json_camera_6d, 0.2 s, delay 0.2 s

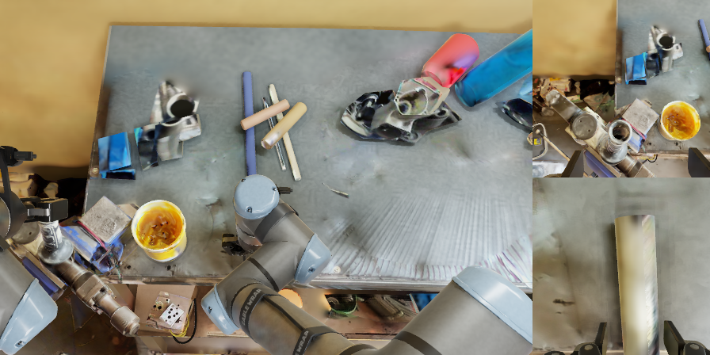R -17 161 1375, 1 43 90, 100 1 -1, 52. L -363 41 1006, -1 -6 100, 100 0 1, 88. Camera 1349, 0 -43 -90
{"right": {"position": [-0.017, 0.161, 1.375], "rotation": [0.018, -0.904, 0.426, 1.000, 0.014, -0.012], "gripper": 0.052}, "left": {"position": [-0.363, 0.041, 1.006], "rotation": [0.004, -0.998, -0.064, 1.000, 0.003, 0.010], "gripper": 0.088}}

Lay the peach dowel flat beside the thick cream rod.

{"right": {"position": [-0.018, 0.064, 1.343], "rotation": [0.243, -0.881, 0.405, 0.970, 0.219, -0.106], "gripper": 0.040}, "left": {"position": [-0.363, 0.041, 1.006], "rotation": [0.004, -0.998, -0.064, 1.000, 0.003, 0.010], "gripper": 0.088}}
